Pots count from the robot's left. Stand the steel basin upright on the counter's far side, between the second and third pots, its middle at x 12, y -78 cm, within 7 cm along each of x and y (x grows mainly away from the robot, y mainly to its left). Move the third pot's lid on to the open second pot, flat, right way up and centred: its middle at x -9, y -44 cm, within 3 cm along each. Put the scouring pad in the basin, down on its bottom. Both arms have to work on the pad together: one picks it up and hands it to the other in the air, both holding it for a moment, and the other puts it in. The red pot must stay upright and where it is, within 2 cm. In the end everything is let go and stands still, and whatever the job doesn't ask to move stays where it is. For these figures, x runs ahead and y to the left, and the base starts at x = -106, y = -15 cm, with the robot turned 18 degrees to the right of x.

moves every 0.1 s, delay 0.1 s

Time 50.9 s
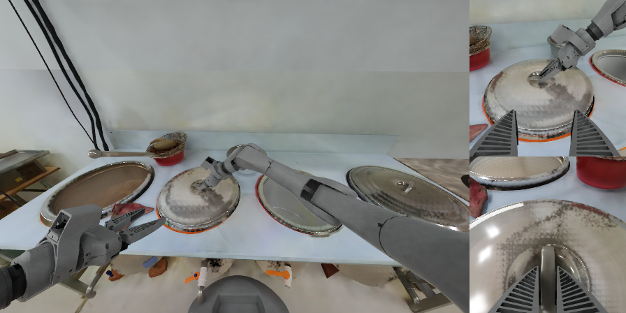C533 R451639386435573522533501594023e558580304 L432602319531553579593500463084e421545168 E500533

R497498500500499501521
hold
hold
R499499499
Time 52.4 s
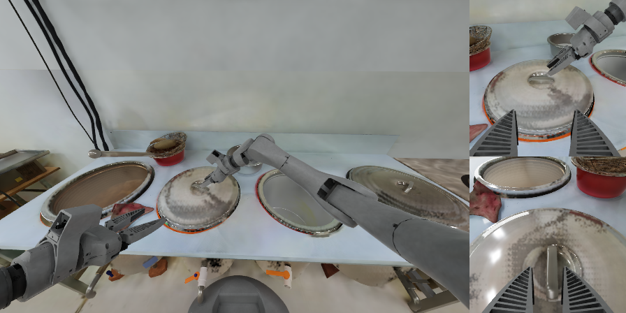C533 R462623379433571521531501595043e570580304 L432602319531553579593500463084e421545168 E500533

R523484485
R516491490
R509497495
R505500499e506497501
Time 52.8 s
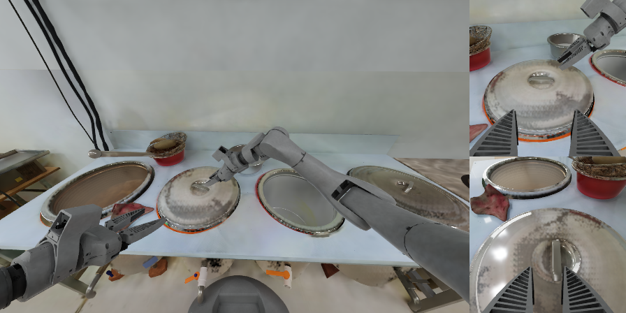C533 R468617375434572521531501595043e576580303 L432602319531553579593500463084e421545168 E500533

R503502500
R503500502
R501500502
hold
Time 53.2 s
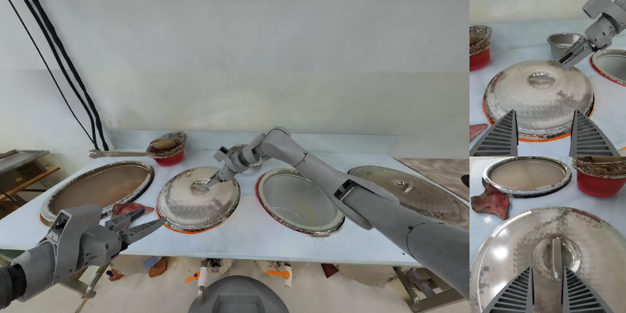C533 R469618375434572521532502595043e577579304 L432602319531553579593500463084e421545168 E500533

hold
hold
hold
hold
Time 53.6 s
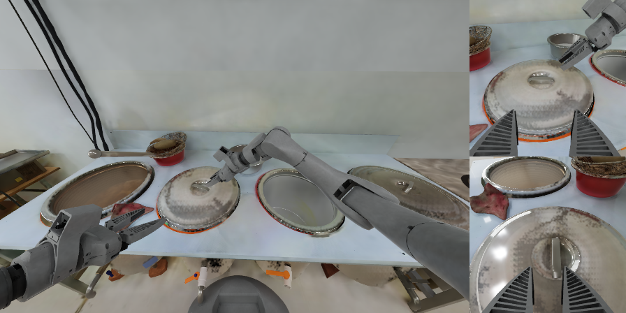C533 R469618375434572521532502595043e577579304 L432602319531553579593500463084e421545168 E500533

hold
hold
hold
hold
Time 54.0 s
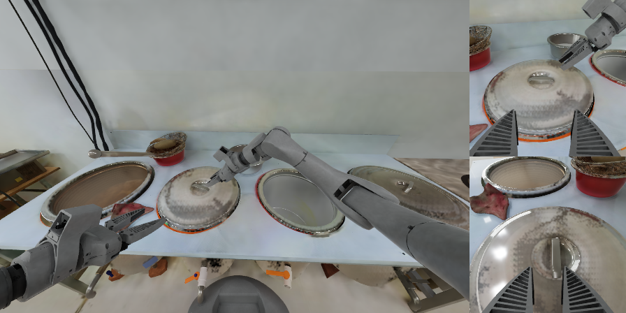C533 R469618375434572521532502595043e577579304 L432602319531553579593500463084e421545168 E500533

hold
hold
hold
hold
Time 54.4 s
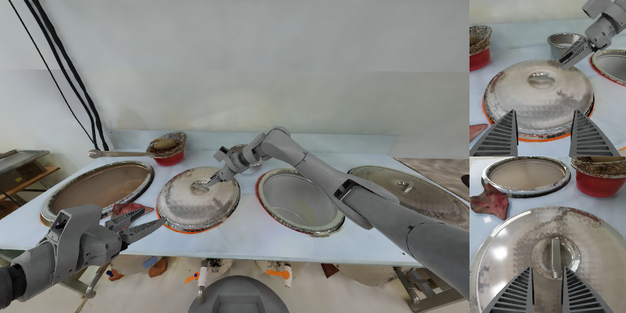C533 R469618375434572521532502595043e577579304 L432602319531553579593500463084e421545168 E500533

done
